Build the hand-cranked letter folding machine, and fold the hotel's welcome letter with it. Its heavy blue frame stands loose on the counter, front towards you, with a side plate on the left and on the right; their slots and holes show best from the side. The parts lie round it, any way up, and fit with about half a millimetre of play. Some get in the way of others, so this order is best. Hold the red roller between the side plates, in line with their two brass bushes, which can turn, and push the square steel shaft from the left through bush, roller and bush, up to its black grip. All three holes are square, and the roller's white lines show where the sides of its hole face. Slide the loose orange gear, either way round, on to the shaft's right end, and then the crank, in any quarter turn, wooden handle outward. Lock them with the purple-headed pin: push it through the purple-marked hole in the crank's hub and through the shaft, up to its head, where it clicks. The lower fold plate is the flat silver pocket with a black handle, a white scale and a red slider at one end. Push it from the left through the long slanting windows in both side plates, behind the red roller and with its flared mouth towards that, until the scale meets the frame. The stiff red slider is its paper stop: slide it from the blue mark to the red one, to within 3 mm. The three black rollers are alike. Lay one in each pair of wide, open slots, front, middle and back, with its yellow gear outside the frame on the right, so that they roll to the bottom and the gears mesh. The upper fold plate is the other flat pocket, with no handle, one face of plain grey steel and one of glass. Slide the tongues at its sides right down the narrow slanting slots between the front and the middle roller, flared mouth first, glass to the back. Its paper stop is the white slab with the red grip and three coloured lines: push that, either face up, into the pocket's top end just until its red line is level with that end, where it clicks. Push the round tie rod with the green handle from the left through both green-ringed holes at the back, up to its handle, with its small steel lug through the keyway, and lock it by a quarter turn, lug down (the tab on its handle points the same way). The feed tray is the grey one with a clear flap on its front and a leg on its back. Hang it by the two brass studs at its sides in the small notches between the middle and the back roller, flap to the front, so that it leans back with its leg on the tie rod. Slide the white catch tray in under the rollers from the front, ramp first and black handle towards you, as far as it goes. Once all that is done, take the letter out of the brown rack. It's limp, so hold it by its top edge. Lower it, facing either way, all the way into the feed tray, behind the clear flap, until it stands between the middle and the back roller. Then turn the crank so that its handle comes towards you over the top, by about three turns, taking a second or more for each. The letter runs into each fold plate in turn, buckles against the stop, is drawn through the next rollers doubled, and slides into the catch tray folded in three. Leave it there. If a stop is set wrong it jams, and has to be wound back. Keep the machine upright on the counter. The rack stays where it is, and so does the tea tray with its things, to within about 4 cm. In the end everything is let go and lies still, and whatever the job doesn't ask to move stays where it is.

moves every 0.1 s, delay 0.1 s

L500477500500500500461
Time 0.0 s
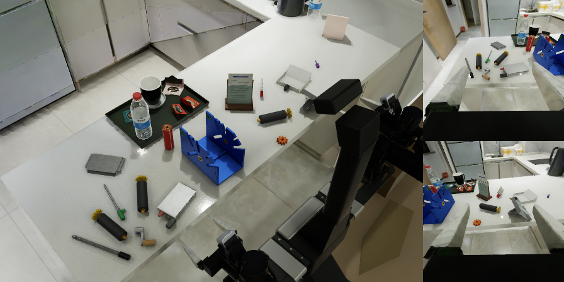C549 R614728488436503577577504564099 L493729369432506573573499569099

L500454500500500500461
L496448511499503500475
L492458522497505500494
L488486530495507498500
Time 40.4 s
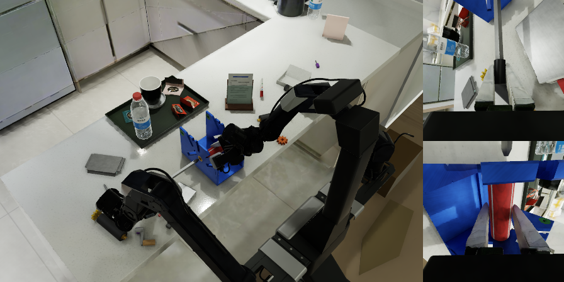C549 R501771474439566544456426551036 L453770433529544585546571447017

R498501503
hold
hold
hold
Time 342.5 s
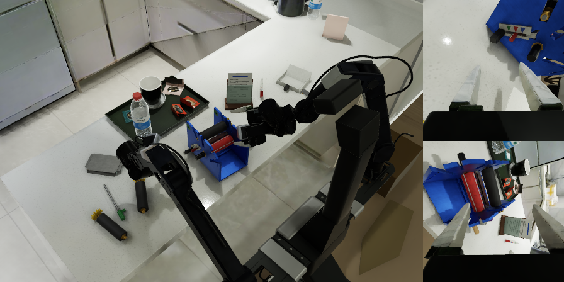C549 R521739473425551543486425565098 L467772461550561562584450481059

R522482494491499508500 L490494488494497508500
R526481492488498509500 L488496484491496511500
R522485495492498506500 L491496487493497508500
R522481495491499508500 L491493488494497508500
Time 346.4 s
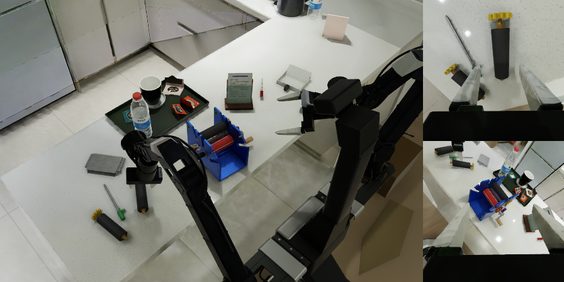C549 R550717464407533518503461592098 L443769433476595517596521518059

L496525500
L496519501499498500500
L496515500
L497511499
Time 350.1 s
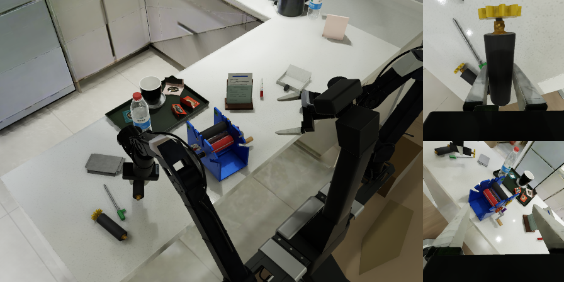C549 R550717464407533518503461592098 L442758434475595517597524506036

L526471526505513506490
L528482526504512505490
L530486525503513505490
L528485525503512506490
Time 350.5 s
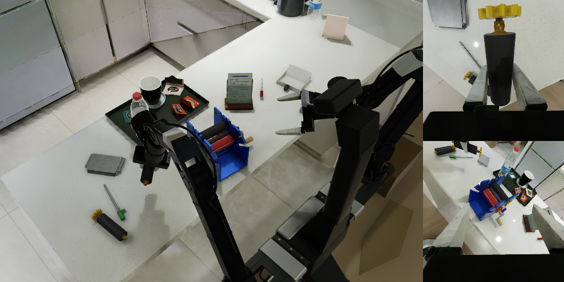C549 R550717464407533518503461592098 L452751442474594524595529491036

L529484526504512506490
L530484527505513506490
L530484526505513506490
L530485526504512506490
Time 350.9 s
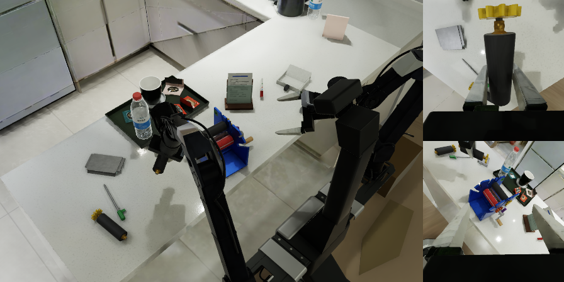C549 R550717464407533518503461592098 L462749450473592530591534477036

L530484526504512506490
L530484528505513506490
L529484528505512505490
L529485528505512505490
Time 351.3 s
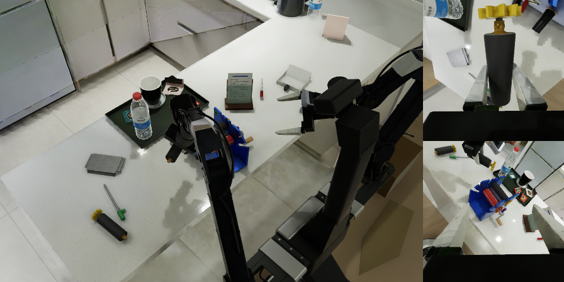C549 R550717464407533518503461592098 L474746458473589536584540463036

L530485527505512506490
L530484527505512505490
L531483528505513505490
L531483527505512505490
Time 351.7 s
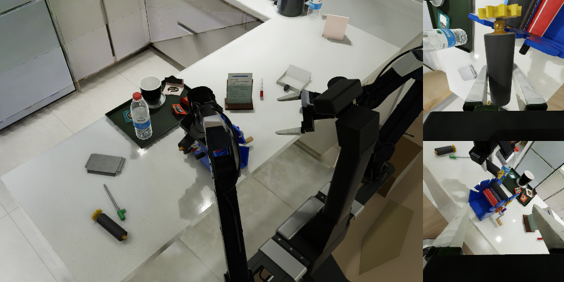C549 R550717464407533518503461592098 L486743469475586544572547449036

L531484526505512505490
L531484527505512505490
L530485526505512505490
L527485524505511504490
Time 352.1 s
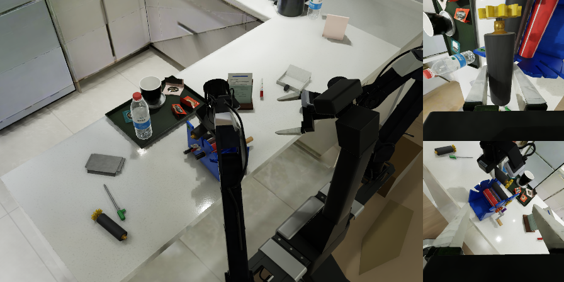C549 R550717464407533518503461592098 L497741477477584549560552439036

L520486517504507503490
L511495511504505502490
L505502507504504502490
L504505504504504501490
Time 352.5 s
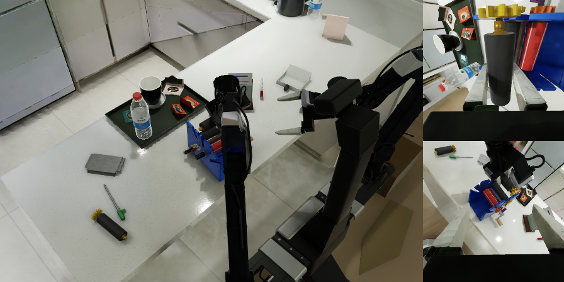C549 R550717464407533518503461592098 L502742482479583552553555435036

L504503503503503501490
L503498504504503501490
L503495505504503501490
L503495504504502501490
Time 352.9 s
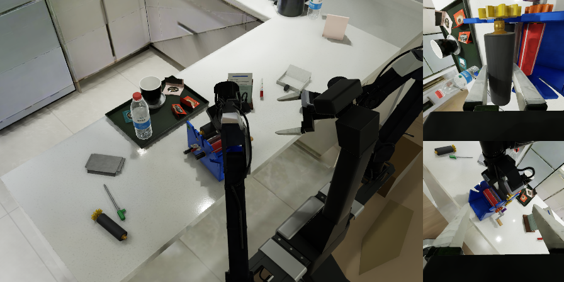C549 R550717464407533518503461592098 L503747482480582553549555433036

L503495505504502501490
L504496505504502501490
L503494504504502500490
L503492503503501500490
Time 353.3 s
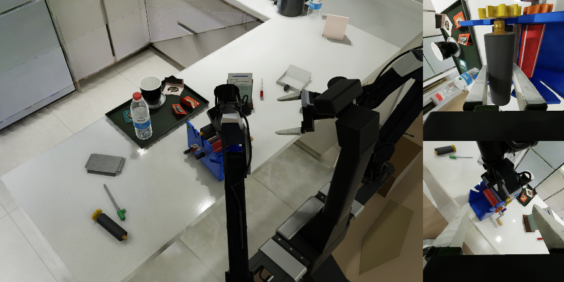C549 R550717464407533518503461592098 L503749482480582554547557432036

L503491503
L502490503503500500490
L502490504504500500490
L502490504504501500490
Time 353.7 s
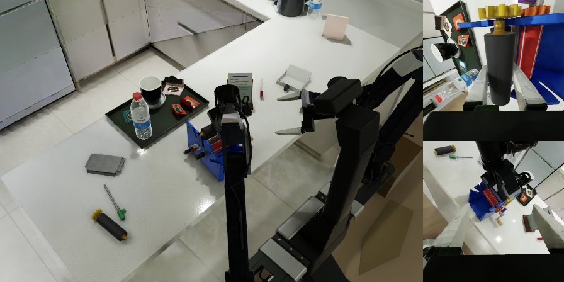C549 R550717464407533518503461592098 L504749482481582554547556432036

L502491503
L501493502
L501497501
hold
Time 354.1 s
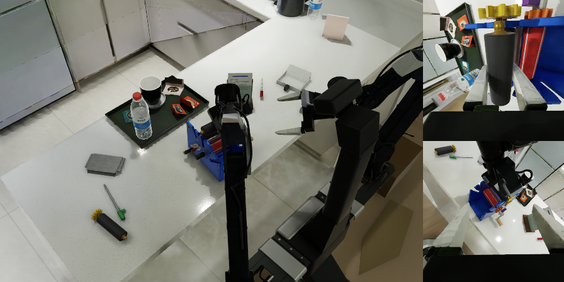C549 R550717464407533518503461592098 L504747483481580557547558434036

hold
hold
hold
L501506500
L502511499
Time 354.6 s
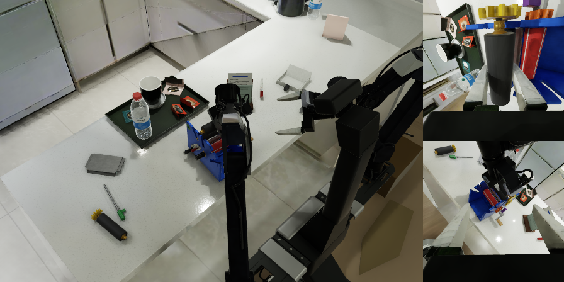C549 R550717464407533518503461592098 L504747483481580558547559434036

L502515498
L502515497
L501514497
L502514497
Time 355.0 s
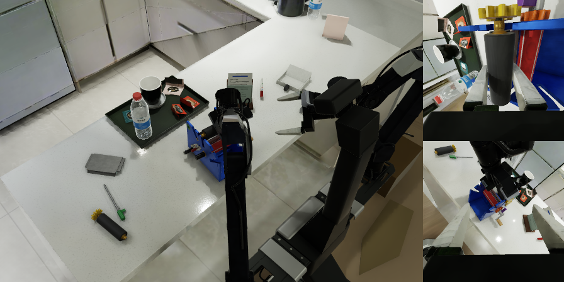C549 R550717464407533518503461592098 L505752483481580557546559434036

L501509498
L501507499
L501507499
L501510498
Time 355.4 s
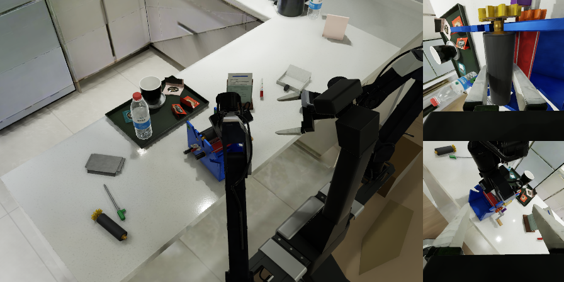C549 R550717464407533518503461592098 L505755482481580558546559434036

L501510498
L501510499
L501511498
L501509498
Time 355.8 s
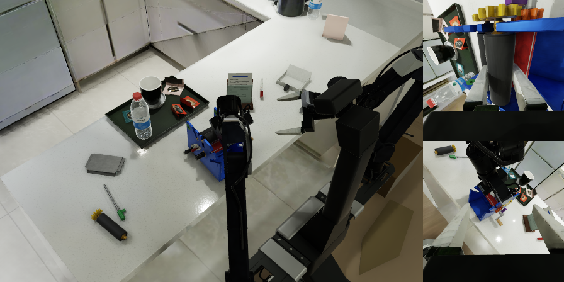C549 R550717464407533518503461592098 L505758482481579558546559434036

L501506499
L500503500
L500503500
L500503499
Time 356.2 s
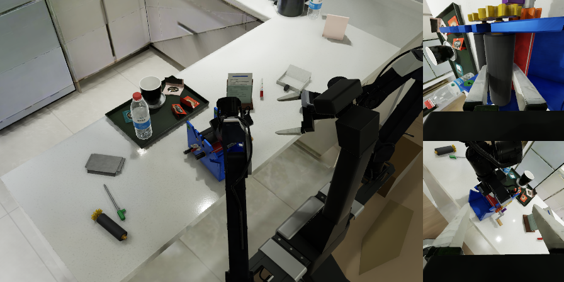C549 R550717464407533518503461592098 L505759481481580558546559434036

L500503499
L500502500
hold
hold
hold
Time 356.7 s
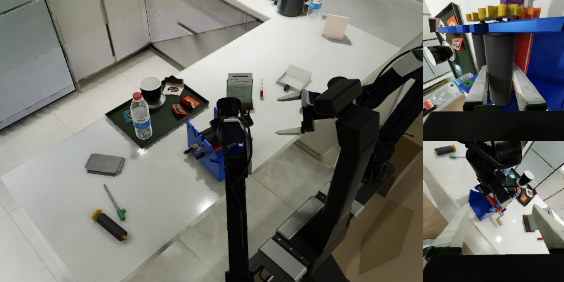C549 R550717464407533518503461592098 L506759481481580557547558434036

hold
L500500500500500500522
L500499500500500500522
L500500500500500500514
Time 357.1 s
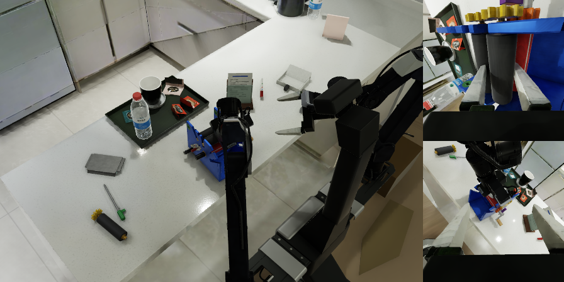C549 R550717464407533518503461592098 L506759482482580558547559434055

hold
L500503498
L500503498
L500503499
L503490491
L505477482
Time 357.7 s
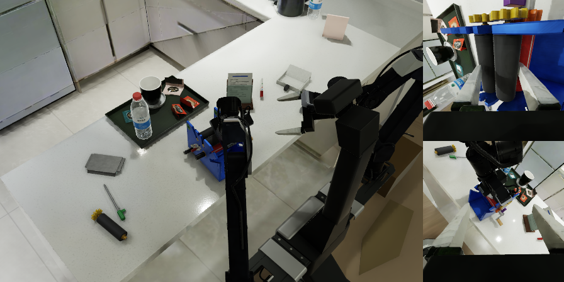C549 R550717464407533518503461592098 L506758481481579558547559434056

L508467478
L508466477
L505483484
L502497492
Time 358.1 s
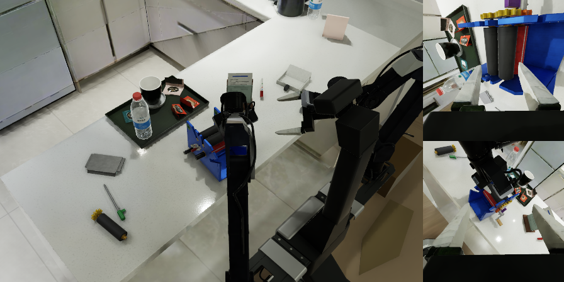C549 R550717464407533518503461592098 L508746475482578560546560435056

L500505497
L500507497
L500505498
L500503498
